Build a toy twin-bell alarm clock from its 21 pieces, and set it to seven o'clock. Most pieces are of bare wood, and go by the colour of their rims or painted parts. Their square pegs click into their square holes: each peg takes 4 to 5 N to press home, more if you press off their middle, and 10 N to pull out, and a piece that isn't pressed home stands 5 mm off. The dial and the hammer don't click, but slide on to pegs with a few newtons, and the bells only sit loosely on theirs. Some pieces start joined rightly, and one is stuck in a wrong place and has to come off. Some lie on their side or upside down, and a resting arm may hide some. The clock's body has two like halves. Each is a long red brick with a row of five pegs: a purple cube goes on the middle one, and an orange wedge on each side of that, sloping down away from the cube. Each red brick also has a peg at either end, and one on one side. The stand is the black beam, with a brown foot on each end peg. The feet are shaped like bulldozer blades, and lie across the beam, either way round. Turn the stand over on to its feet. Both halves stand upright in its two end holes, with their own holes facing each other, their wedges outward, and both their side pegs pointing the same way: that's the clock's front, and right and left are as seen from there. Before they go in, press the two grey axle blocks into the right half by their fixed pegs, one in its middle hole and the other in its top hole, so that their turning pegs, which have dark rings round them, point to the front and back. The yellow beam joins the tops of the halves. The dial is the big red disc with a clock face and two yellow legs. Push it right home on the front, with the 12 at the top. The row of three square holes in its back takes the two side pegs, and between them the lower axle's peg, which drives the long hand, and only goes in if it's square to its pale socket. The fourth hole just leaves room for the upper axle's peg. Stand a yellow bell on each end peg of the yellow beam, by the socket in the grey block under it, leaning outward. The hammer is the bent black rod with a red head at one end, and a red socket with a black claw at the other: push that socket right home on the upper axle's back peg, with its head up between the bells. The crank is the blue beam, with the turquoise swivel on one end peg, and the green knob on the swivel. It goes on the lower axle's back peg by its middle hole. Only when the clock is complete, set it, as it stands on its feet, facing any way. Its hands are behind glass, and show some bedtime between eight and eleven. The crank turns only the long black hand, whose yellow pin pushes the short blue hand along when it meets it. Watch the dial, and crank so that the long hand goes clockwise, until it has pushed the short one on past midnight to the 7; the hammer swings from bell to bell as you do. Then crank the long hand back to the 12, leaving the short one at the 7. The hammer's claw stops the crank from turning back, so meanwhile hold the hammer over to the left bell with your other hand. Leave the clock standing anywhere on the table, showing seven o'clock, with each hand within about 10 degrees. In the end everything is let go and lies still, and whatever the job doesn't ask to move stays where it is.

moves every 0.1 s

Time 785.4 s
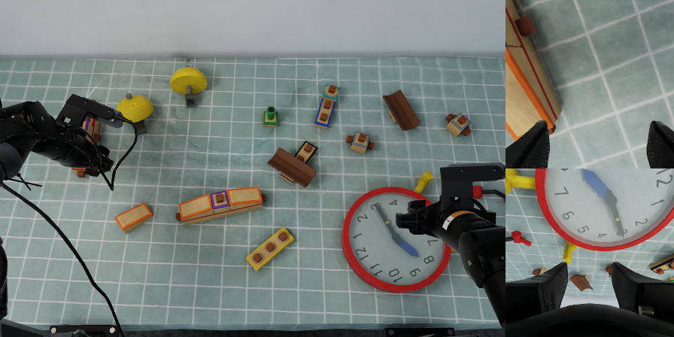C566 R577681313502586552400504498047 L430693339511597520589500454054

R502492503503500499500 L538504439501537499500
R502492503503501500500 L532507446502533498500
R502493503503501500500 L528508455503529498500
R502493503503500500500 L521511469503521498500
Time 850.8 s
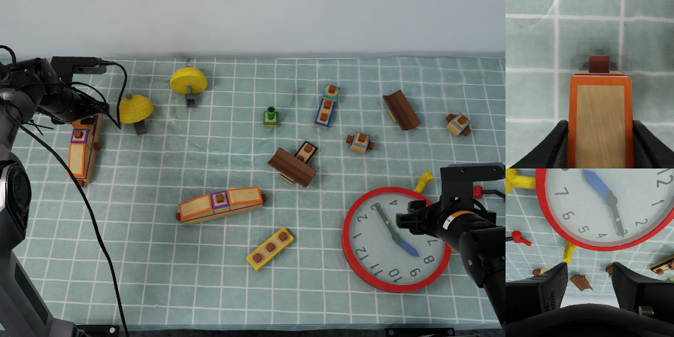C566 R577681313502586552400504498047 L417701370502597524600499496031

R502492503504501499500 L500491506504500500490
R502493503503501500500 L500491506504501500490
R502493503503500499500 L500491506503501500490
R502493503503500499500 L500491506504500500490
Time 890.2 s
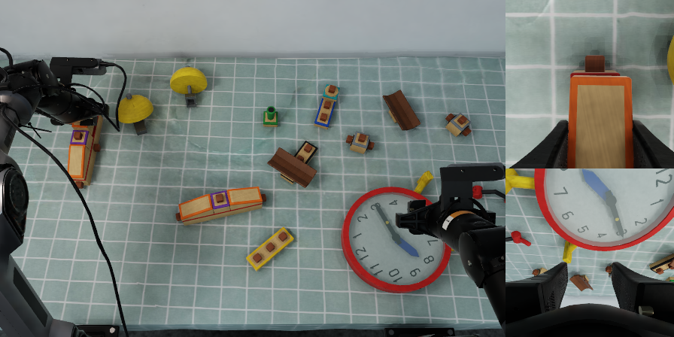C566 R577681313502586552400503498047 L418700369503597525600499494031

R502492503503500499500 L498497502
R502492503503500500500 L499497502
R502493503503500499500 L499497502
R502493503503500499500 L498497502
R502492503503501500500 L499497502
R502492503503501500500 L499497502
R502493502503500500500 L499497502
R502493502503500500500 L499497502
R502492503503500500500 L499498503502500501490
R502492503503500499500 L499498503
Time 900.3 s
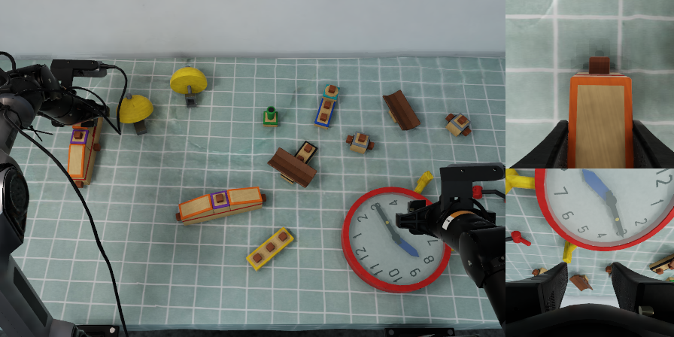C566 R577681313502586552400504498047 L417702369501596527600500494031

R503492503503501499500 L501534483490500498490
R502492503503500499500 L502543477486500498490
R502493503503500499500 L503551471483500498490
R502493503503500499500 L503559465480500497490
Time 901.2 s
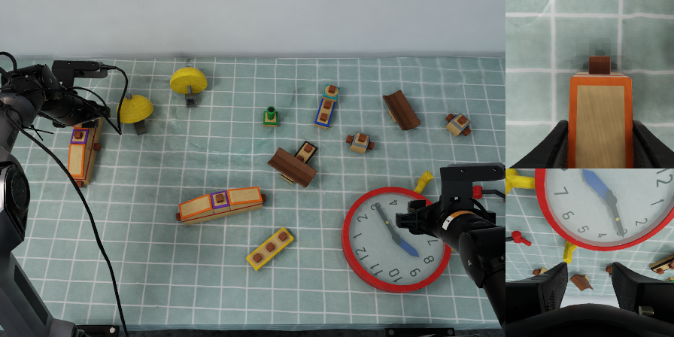C566 R577681313502585552400504498047 L417703369502596526600499494031

R502492503503500500500 L500512490496500500490
R502493503503500500500 L499501497500500500490
R502493503503500499500 L498493503503500501490
R502492503503500499500 L498496501
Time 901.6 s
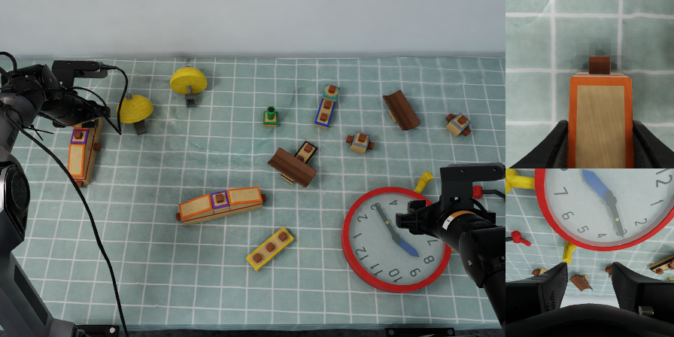C566 R577681313502586552400504498047 L417703369502596526600499494031

R502492503504501500500 L498497500
R502493503503501500500 L499497500
R502493503503500499500 L498497500
R502492503503500499500 L498497500
R502492503503500499500 L498497500
R503492503503501499500 L499498500
R503493503503500499500 L498497500
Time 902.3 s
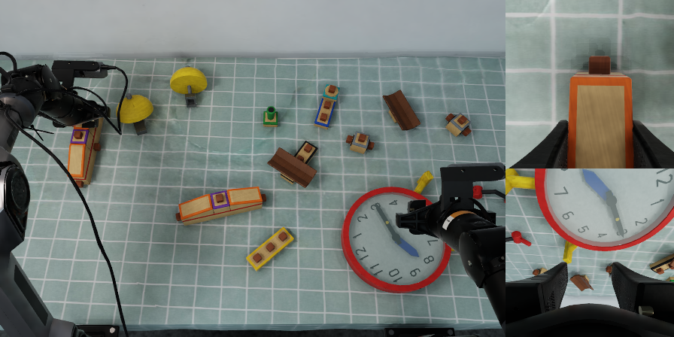C566 R577681313502586552400504499047 L417703369502596526600500494031

R502493503503500499500 L498498500
R502492503503500499500 L499498500
R502493503503500500500 L498497500
R502493502503500500500 L498498500
R502492503503500499500 L498498500
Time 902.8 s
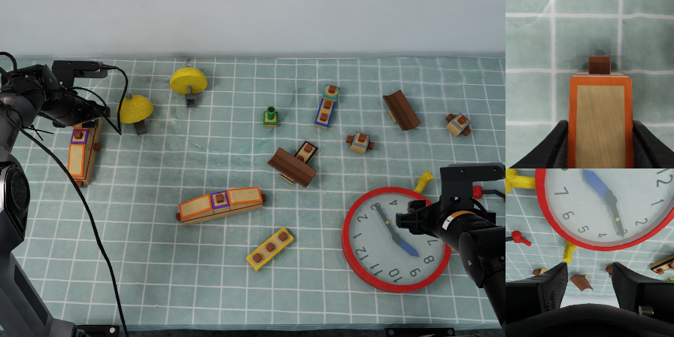C566 R577681313502586552400504498047 L417703369502596526600500494031

R502493503503500499500 L499498500
R502493503503500500500 L499497500
R502492503503500500500 L499497500
R502492503503500500500 L498498500
R502493503503500499500 L498497500
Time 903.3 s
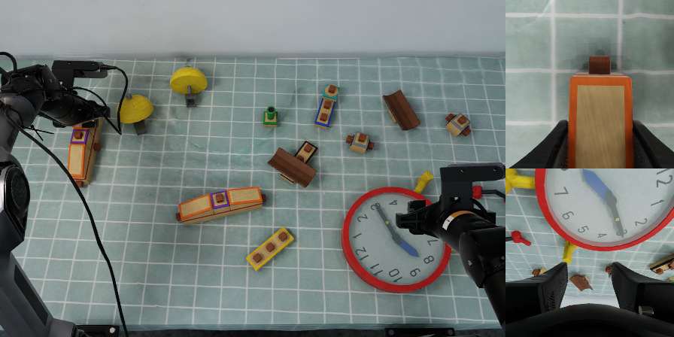C566 R577681313502586552400504498047 L417703369502596526600500494031

R502492503503501499500 L499498500
R502492503503501500500 L499498500
R502493503503501500500 L498497500
R502493503503500499500 L499498500
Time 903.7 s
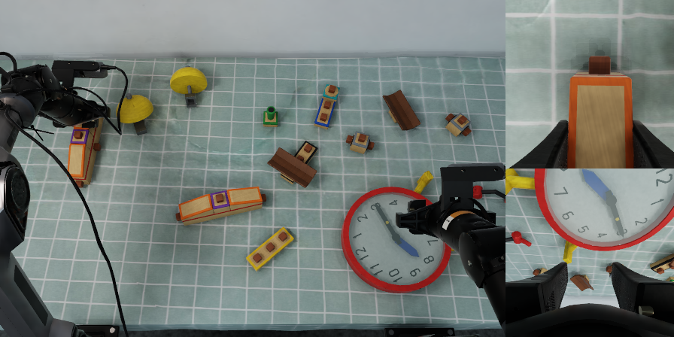C566 R577681313502585552400503499047 L417703369502596526600500494031

R502492503503500499500 L499498500
R502493502503500499500 L499497500
R502493503503500499500 L498498500
R502491509503499499524 L498498500502500500525
R501489515502497499524 L499498500502500500525
R500485529501494500513 L499490497502500500520
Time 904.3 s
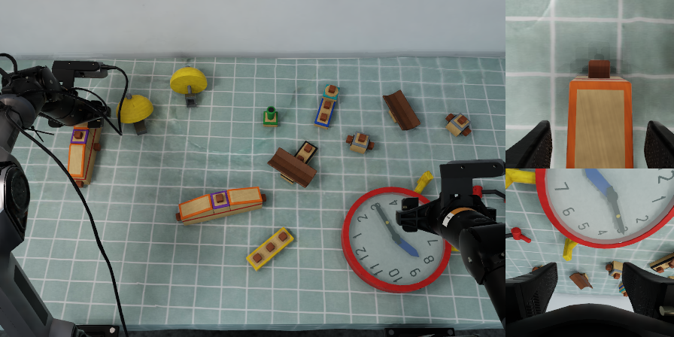C566 R577680315502586552400504497070 L417703370502596528600499495053

R499483540501492500500 L499483493
R501485555501490500500 L501470485502500501500
R503487566501488500500 L503460477503500501500
R508493574502487500500 L508452464505499501500
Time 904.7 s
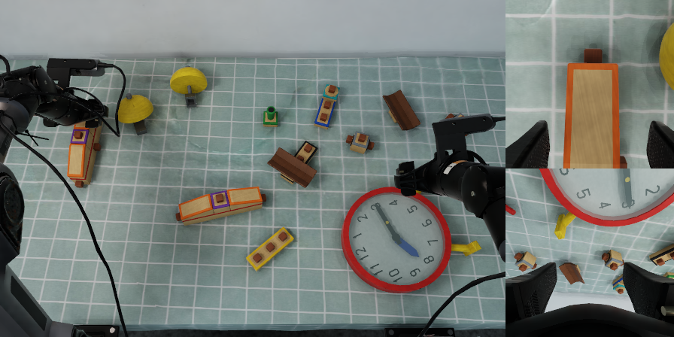C566 R577679332495588547401502485071 L418695366502595531600500494054

R511497578504487501500 L511449454506499501500
R516506577505488501500 L512454447507498501500
R520511576506489500500 L512459444508498501500
R522514567507491500500 L511469443509498501500
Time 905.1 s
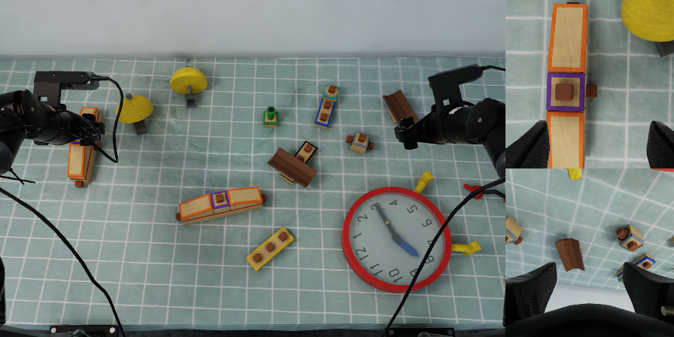C566 R581685356486588546404500472071 L424681349502592539600500496054

R522514558507492499500 L510474443510498501500
R518513545507494499500 L508482443511498501500
R515511536506496499500 L508488443511498501500
R511505526505498499500 L506495450510498501500
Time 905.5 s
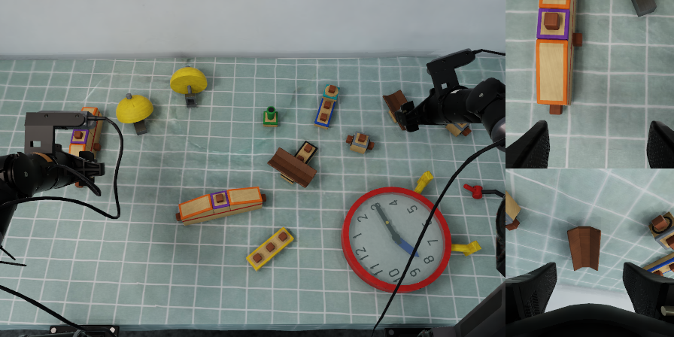C566 R585694369482587546406499465071 L428676330502587549600500497054

R508501519505500499500 L504499456509499500500
R507494513505501499500 L501501466507499500500
R506490509505501499500 L500502472506499501500
R506488508505500498500 L500501481505499501500
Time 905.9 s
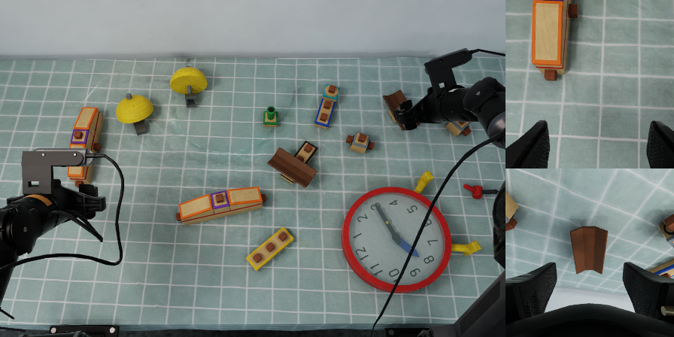C566 R586697371482586547406500465071 L429677319502583555600499498054

R506488507504500498500 L500501486504499501500
R506488507504500499500 L498499492
R505488506504500499500 L497498495
R505488506504500499500 L496498497
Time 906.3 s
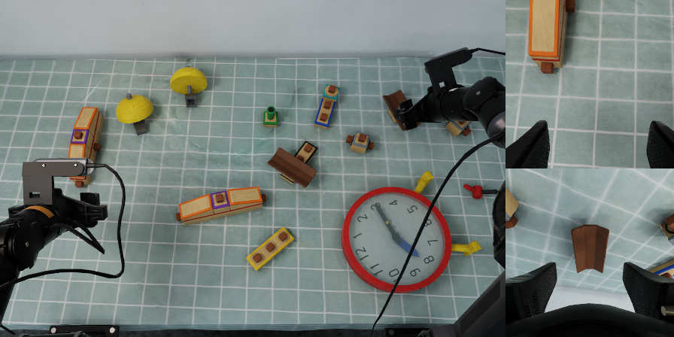C566 R586697372482586547407500464071 L430678317502582557600498498054

R505489506504501499500 L496498498
R506489506504501499500 L496498498
R506489505503501499500 L496498497
R505489505503501499500 L496498497
R505489505503501499500 L496498497
R505489505503500499500 L496498497
R505489505503500499500 L496498497
R505489505503500499500 L497499498
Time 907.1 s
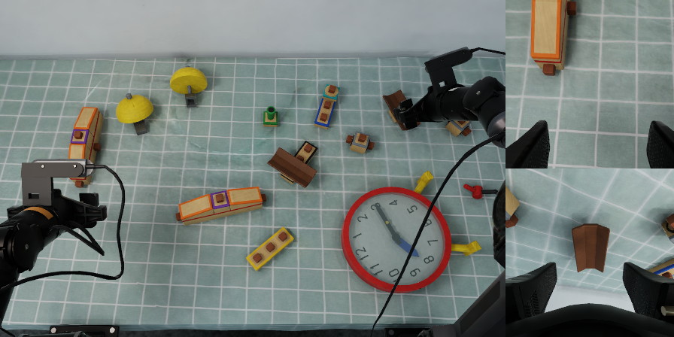C566 R586697372482586548406500465071 L429677317502582558600499498054

R505489505503500499500 L498500498
R505489505503500499500
R505489504503500499500
R505489504503500499500
R505489504503500499500
R505489504503500499500
R505489504503500499500
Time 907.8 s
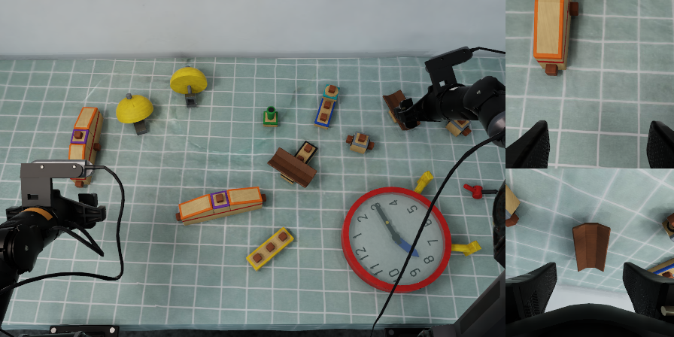C566 R586696372482586548406500465071 L429677317501581558600500498054

R505490504503500499500
R503492503
R502493502
R501494501
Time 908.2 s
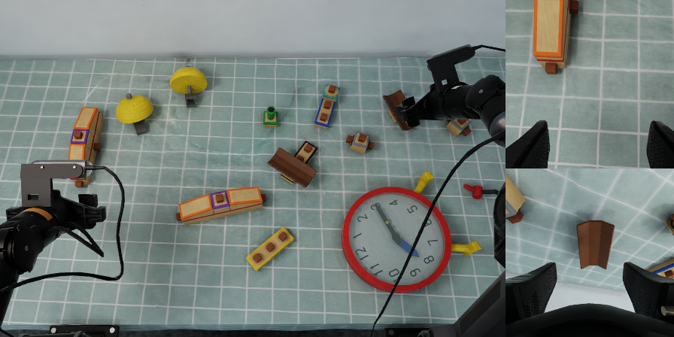C566 R587696373483586549407501464071 L429677317501582558600500498054

R501494501
R501494501
R501495501
R501495501
R501496501
R501497501
R501496501
R500497501
R500497501
R500497501
R500497501
R500497501
R500497501
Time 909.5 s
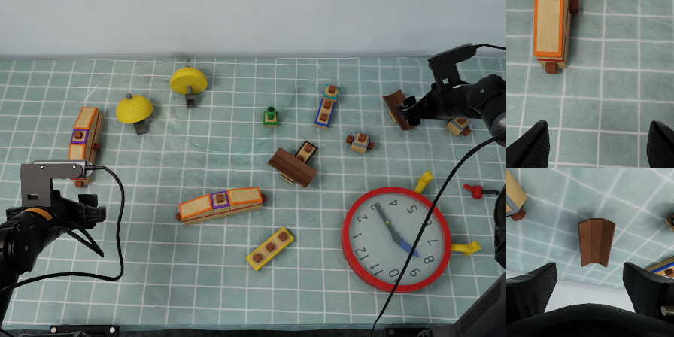C566 R587695373483585549407502464071 L429677317501582558600500498054

R500498501
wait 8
R499503498499501500500
R498505497
R497507496498500501500
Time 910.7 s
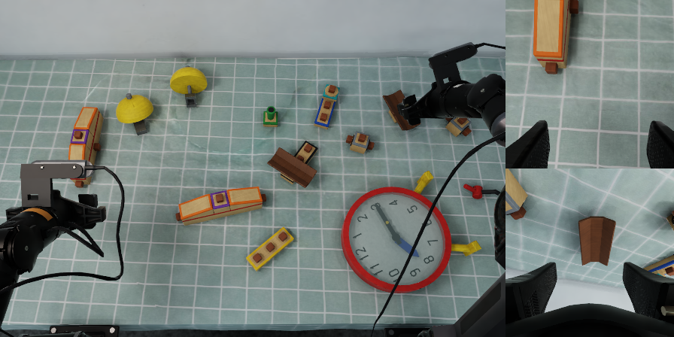C566 R587694373483585550406502465071 L429677317501582558600500498054

R496509494497500501500
R496509494497500501500
R496512496497500501500
R495513498
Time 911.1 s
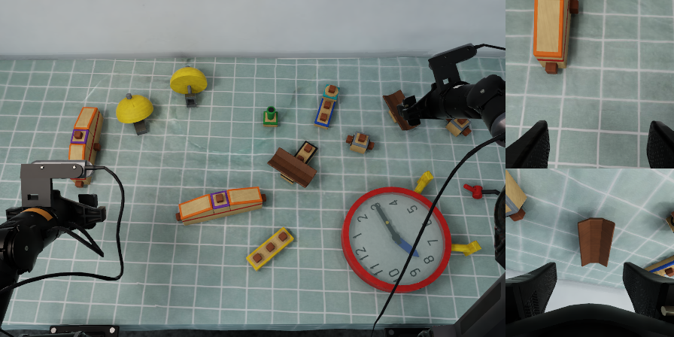C566 R587695373483585550406502465071 L429677317501582558600500498054

R495515500
R495517501
R496516502
R496515503
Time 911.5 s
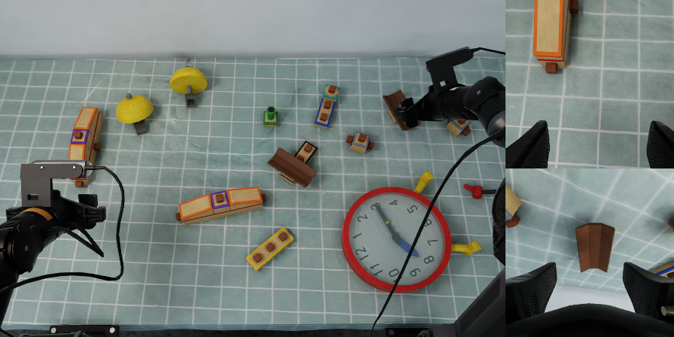C566 R586698373483586548406500466071 L429677317501582558600500498054

R496514504
R496514504
R496513505
R496511505
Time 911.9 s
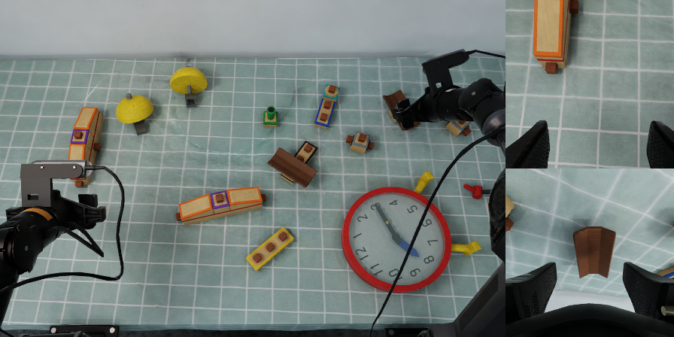C566 R586701374482586548406500466071 L429677317501582558600500498054

R496511505
R496512505
R497513505
R497513504
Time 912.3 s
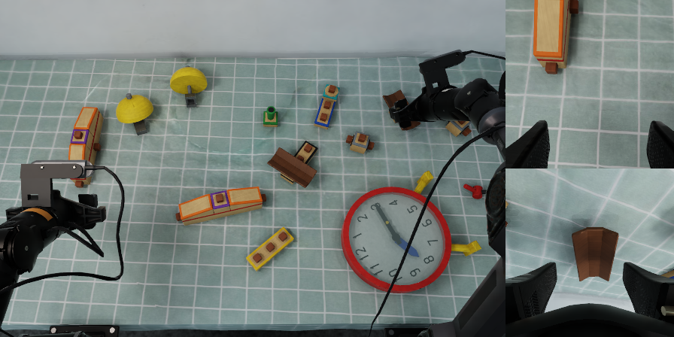C566 R586703376482586548406500466071 L429677317501582558600500498054

R497512504
R496511504
R496508503
R497507501
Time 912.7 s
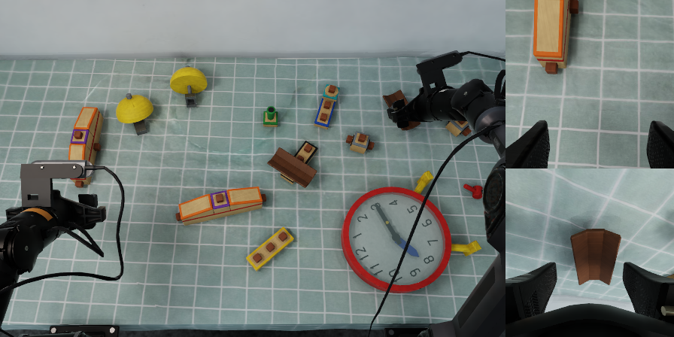C566 R585705377482586548406500466071 L429677317501582558600500498054

R498506501
R498505501
R498506500
R498506500
R498506500
R497506500
R497506500
R498506500
R498506500
R498506500
R498506500
R498506500
R498504500
